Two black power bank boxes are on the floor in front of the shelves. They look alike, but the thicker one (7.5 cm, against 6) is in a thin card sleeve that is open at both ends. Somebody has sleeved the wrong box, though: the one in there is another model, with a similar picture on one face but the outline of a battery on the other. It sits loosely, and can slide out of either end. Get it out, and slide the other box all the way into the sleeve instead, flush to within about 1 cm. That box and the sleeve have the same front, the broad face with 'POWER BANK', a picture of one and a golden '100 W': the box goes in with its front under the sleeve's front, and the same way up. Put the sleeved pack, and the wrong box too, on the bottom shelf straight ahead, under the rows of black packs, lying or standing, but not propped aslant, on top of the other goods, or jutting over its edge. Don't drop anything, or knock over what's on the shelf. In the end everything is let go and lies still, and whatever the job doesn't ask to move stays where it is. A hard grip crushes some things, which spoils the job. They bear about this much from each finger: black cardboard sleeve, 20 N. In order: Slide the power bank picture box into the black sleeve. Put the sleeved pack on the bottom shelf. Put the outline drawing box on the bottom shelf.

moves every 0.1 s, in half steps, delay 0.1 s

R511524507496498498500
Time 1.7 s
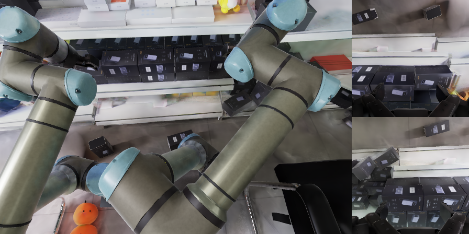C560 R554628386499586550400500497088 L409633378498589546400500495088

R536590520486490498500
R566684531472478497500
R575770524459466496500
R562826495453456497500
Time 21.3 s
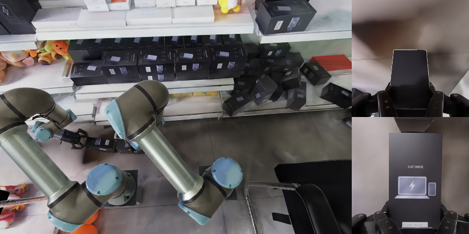C560 R425798361500600500504500600075 L352795365574567495506500600057

R498508500 L504506500
R498508500 L504506500
R500508500500502500500 L504506500
R500508500 L504506498
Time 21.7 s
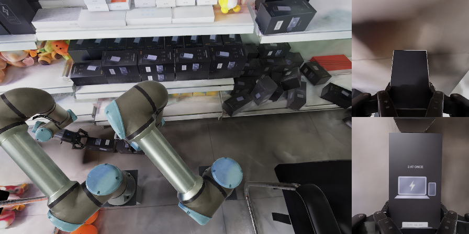C560 R425800361500600500505500600075 L352795366574567495506500600057

R500506500 L504506498
R500506500 L506506497
R500506500 L506506499
R500508500 L506506499
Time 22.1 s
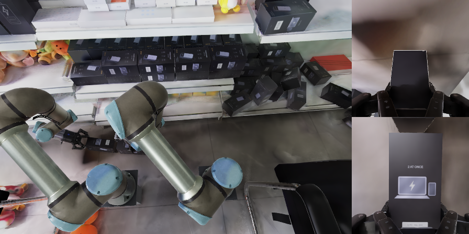C560 R425800361500600500506500600075 L353796365574567495506500600057

R500508500 L504506500
R500508500 L504506498
R500506500 L504506498
L506506497
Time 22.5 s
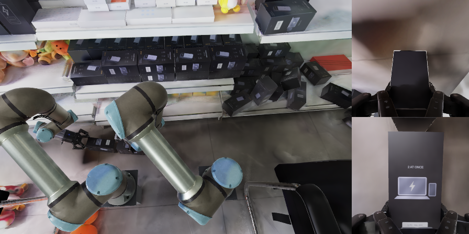C560 R424802361500600500506500600075 L353796365574567495506500600057

L506506499
L504506500
L502504500
L502504498
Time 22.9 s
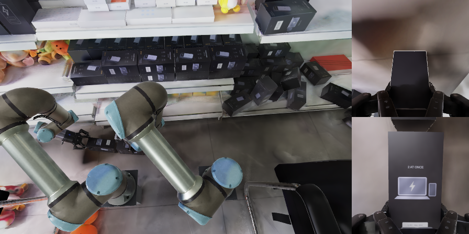C560 R424802361500600500506500600075 L354797365574567495506500600057

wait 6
L506500503
L513502507
L519500506
L518500502
L518498500
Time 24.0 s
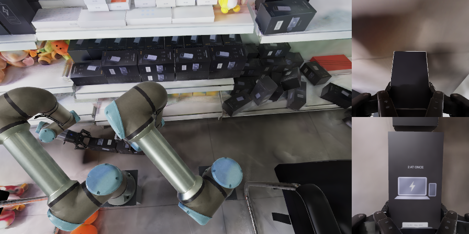C560 R424802361500600500506500600075 L356798366574567495506500600057

L514496502
L510492503
L508488503
L510486503
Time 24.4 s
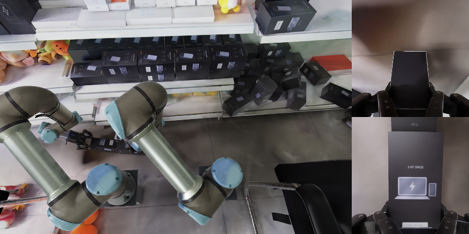C560 R424802361500600500506500600075 L359798365574567495506500600057

L514488502
L514494502
L514496502
L516506502500500496490
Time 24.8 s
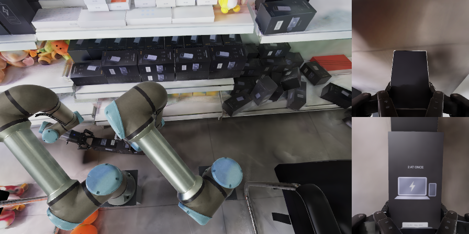C560 R424802361500600500506500600075 L362796365574567495506500600057

L518512502501500492490
L524520501500500486490
L528520499498500486490
L522516498499500488490
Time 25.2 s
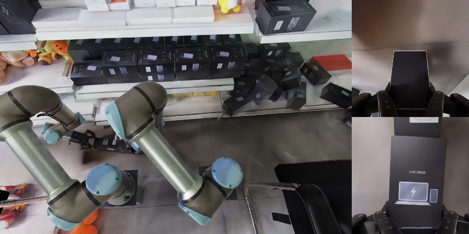C560 R425802361500600500506500600075 L365799366578563495506500600057

L520514500499502490490
L520514500501502490490
L520512500499500492490
L524508499
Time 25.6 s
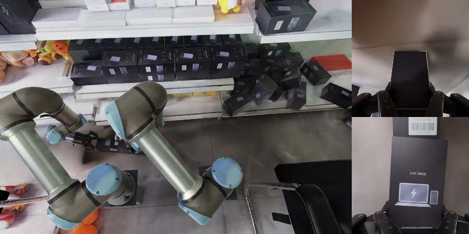C560 R425802361500600500506500600075 L369801365582557494507500600057

L526502501
L532500498
L532498500
L532498500
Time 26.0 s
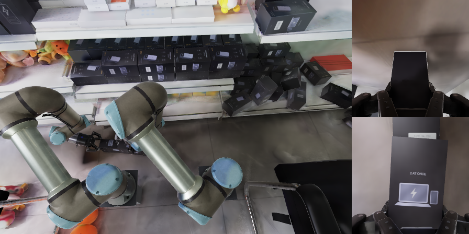C560 R425802361500600500506500600075 L374802365582556495506500600057

L523498504
L522498502
L524496501
L532496500
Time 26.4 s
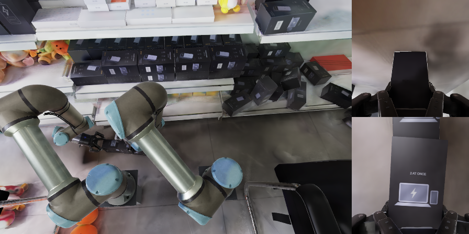C560 R425802361500600500506500600075 L379803364582556495506500600057

L530498503
L530498503
L522498502
L524498501
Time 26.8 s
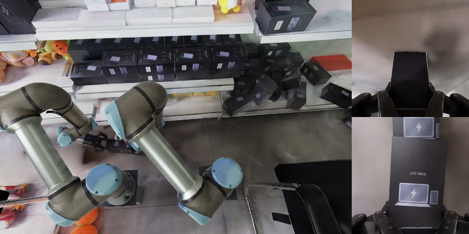C560 R425802361500600500506500600075 L385803364582556495506500600057

L526498501
L532498502
L530498501
L530498501
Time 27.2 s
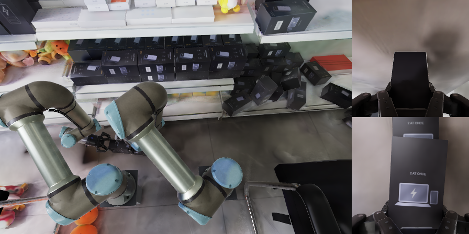C560 R425802361500600500506500600075 L390803364582557495506500600057

L524498501
L514498502
L504498502
L500498502500500500530
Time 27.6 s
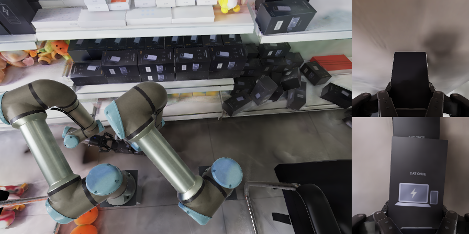C560 R425802361500600500506500600075 L394803364582557495506500600057

L498498502500500500530
L498498502500500500530
L498498502500500500521
L498498502500500500508
